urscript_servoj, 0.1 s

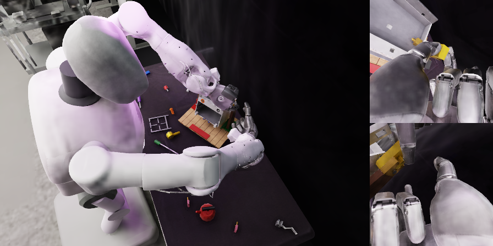R joints 101 -22 -53 53 64 32 -8, 607 -60 218, 13 94 32, -27 -28 92, 67, tips -61 -55 199, -57 -135 199, -27 -77 96, -7 -80 91, 11 -88 81. L joints 122 -10 -44 83 -128 5 -6, 581 -14 226, 75 24 -62, 36 -93 7, 12, tips -44 85 190, -45 105 191, -27 77 97, -6 80 92, 12 87 83. Camera 120 -559 1063, 22 52 -83, 92 -40 -1
servoj([1.7602, -0.3819, -0.9309, 0.9179, 1.1179, 0.5638, -0.1476]) # right
rq_move(73) # right
set_thumb([-0.061, -0.055, 0.199]) # right
set_index([-0.057, -0.135, 0.199]) # right
set_middle([-0.027, -0.077, 0.096]) # right
set_ring([-0.007, -0.080, 0.091]) # right
set_little([0.011, -0.088, 0.081]) # right
servoj([2.1215, -0.1796, -0.7611, 1.4538, -2.2336, 0.0860, -0.1105]) # left
rq_move(223) # left
set_thumb([-0.044, 0.085, 0.190]) # left
set_index([-0.045, 0.105, 0.191]) # left
set_middle([-0.027, 0.077, 0.097]) # left
set_ring([-0.006, 0.080, 0.092]) # left
set_little([0.012, 0.087, 0.083]) # left

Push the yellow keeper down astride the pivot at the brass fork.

rq_move(65) # right
set_middle([-0.027, -0.077, 0.097]) # right
servoj([2.1211, -0.1796, -0.7606, 1.4539, -2.2316, 0.0868, -0.1111]) # left
rq_move(156) # left
set_thumb([-0.045, 0.083, 0.190]) # left
set_index([-0.045, 0.107, 0.191]) # left
